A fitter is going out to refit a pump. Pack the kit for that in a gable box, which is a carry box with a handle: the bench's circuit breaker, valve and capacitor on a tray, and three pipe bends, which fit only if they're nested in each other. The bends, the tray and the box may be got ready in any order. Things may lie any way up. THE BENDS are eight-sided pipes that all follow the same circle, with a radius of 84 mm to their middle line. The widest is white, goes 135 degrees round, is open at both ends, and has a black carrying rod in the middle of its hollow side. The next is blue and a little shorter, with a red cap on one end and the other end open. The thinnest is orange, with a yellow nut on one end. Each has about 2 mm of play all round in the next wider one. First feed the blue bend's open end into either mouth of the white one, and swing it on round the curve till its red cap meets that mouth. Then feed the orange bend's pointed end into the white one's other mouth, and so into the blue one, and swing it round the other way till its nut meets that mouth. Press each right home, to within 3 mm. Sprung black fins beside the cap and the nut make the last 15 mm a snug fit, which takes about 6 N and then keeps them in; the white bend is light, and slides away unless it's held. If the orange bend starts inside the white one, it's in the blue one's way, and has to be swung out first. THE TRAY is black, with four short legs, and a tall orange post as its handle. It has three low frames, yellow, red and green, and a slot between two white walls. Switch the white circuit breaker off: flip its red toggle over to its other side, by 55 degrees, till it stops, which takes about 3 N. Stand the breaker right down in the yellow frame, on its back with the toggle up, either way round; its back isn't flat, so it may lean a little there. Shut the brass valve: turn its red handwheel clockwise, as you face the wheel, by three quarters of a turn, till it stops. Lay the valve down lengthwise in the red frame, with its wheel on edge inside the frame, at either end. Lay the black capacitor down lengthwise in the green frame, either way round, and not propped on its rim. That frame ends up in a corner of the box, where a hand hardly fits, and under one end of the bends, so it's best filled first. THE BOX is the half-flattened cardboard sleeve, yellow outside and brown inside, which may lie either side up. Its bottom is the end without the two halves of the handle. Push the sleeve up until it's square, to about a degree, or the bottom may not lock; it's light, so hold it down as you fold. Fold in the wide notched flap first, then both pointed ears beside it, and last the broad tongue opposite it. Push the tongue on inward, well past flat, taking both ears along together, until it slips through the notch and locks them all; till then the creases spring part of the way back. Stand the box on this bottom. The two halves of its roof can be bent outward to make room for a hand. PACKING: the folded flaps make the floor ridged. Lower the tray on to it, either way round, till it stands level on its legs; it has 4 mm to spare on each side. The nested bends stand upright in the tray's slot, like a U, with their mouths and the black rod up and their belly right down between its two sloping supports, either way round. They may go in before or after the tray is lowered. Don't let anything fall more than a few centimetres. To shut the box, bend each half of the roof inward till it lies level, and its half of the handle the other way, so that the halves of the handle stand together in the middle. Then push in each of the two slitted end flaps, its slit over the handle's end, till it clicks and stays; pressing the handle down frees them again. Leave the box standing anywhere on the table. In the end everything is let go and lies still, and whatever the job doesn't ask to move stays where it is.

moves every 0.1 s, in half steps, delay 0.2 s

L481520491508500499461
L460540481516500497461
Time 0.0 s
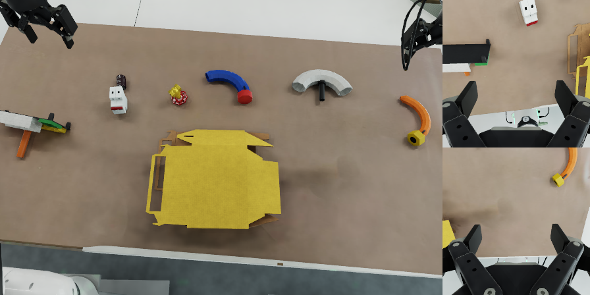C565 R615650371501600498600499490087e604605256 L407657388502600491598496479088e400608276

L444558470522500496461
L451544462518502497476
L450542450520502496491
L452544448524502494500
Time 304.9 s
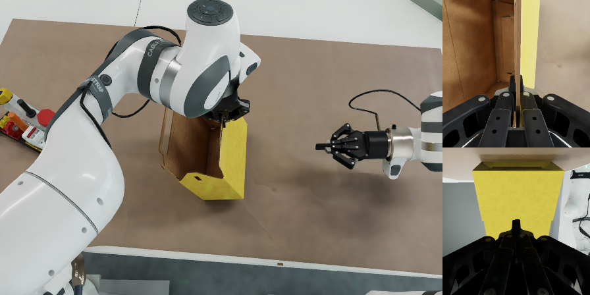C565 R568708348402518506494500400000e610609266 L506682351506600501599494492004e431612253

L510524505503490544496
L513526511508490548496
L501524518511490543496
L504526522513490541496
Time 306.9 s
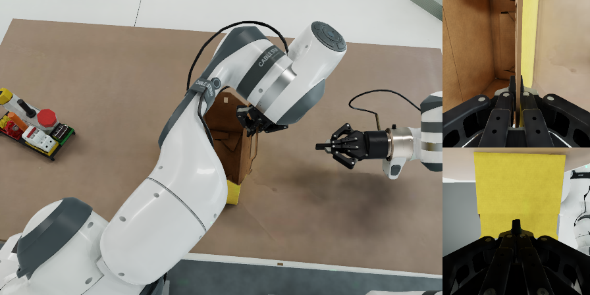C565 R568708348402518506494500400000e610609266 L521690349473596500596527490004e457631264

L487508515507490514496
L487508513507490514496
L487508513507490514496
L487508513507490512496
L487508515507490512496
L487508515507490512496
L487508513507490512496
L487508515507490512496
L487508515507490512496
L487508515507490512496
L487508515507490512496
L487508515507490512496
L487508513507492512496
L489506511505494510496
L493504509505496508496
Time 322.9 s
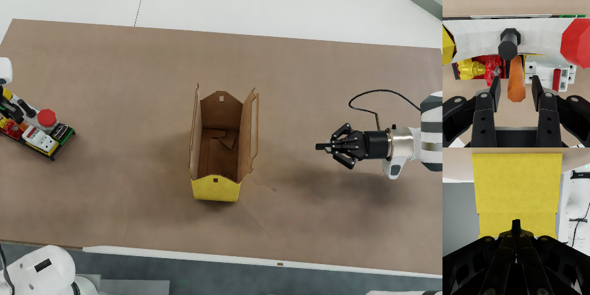C565 R568708348402518506494500400000e610609266 L357714373500600499588499453039e398606268

hold
hold
L502498500500496502460
L502498500500498502460
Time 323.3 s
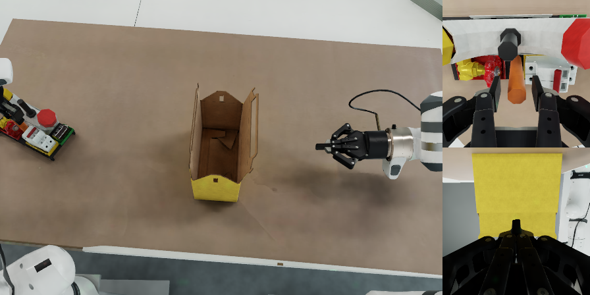C565 R568708348402518506494500400000e610609266 L357715373501600499588499453039e398606268

L502498500500498500461
L502500498500500500476
L502500498500500500481
L502500498500500500481
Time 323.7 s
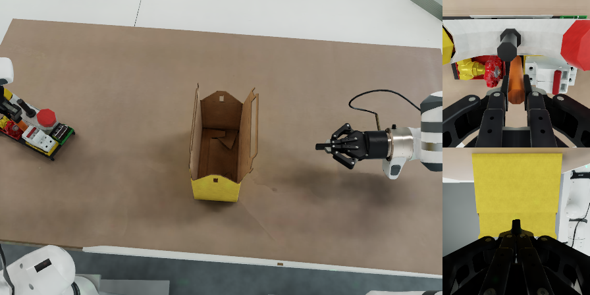C565 R568708348402518506494500400000e610609266 L357715373500600499589500454019e398606268

L502500498500500500481
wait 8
L502468498
L502436498
L514402497502504500490
L524370496502508500490
L552348494506516502490
L575340490510524501490
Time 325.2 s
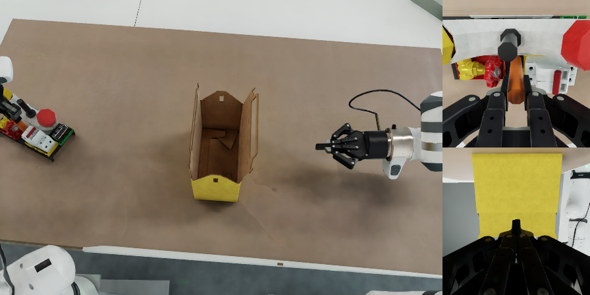C565 R568708348402518506494500400000e610609266 L358713373500600497588498453019e399606267

L565372489510520499490
L579380486510522497490
L589384483510526495490
L603378484510530493490
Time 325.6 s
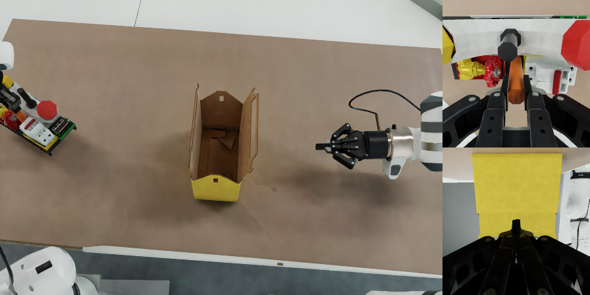C565 R568708348402518506494500400000e610609266 L366698372498600498585501447019e404606260

L613368483512532493490
L585388489512524495490
L585386487512526495490
L591384485512528493490
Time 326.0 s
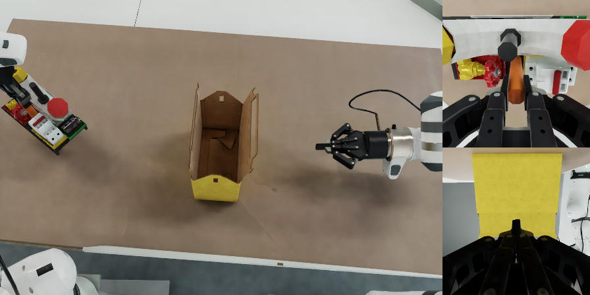C565 R568708348402518506494500400000e610609266 L380687369497600499578501437019e409606253

L605374484510532493490
L615366483512532493490
L587388487510526493490
L589388485512526493490e505506462
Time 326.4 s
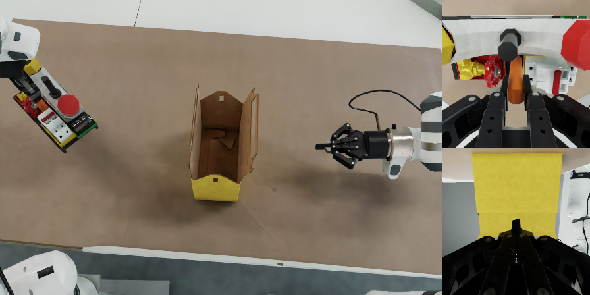C565 R568708348402518506494500400000e610609266 L392676367497600501570503429019e412607247

L591386483510528493490e500506468
L607376482510532493490
L615366481510534493490
L585388485510528493490
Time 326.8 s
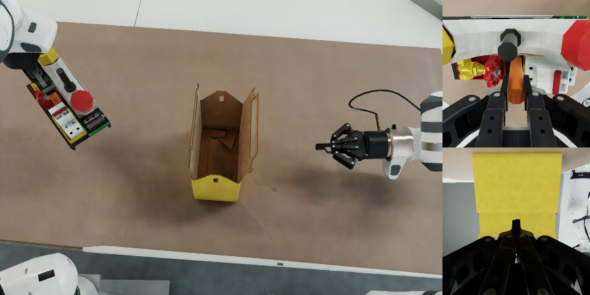C565 R568708348402518506494500400000e610609266 L405666365497600503562504422019e413607243

L589392483510528493490
L595392481510530493490
L603398478510530493490
L609400478510530493490
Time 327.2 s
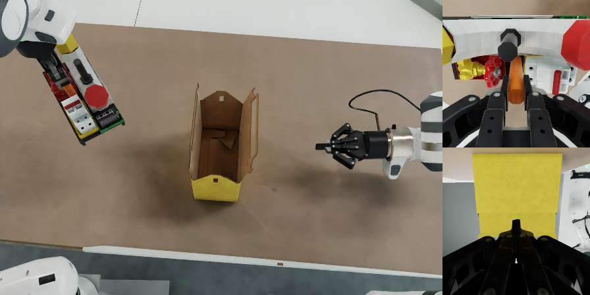C565 R568708348402518506494500400000e610609266 L419655364496600505553506415019e413608242

L603410478508528493490
L599420480508526493490
L599426480506526494490
L599432482505526492490
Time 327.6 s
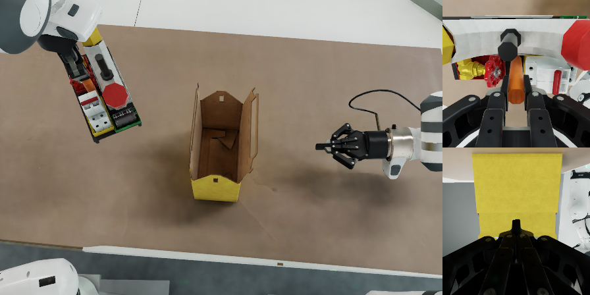C565 R568708348402518506494500400000e610609266 L433646361496600508542509410019e413608241

L603438484503526492490
L607444486503526492490
L607448488503524492490
L610454490503524490490
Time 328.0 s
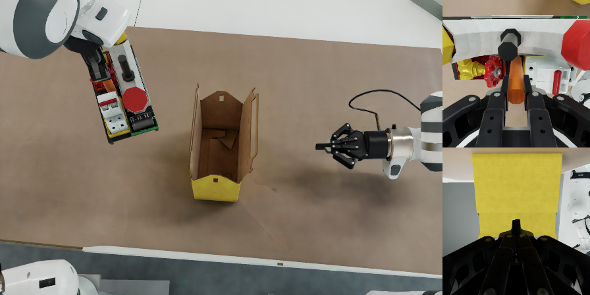C565 R568708348402518506494500400000e610609266 L444643358495599510534511407019e414608240

L612456489501522490490
L608458492501522490490e489492541
L610458492503522490490
L610458494503522492490
